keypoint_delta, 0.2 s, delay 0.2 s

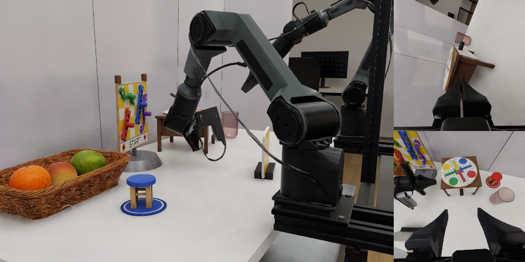R 161 72 1187, -62 77 13, 21 0 98, 64. L -15 178 1095, 11 19 97, 28 94 -22, 0. Camera 282, 0 18 98, 100 0 0

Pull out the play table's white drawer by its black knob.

R433530516544528508535529472 L511509502522542486477487508
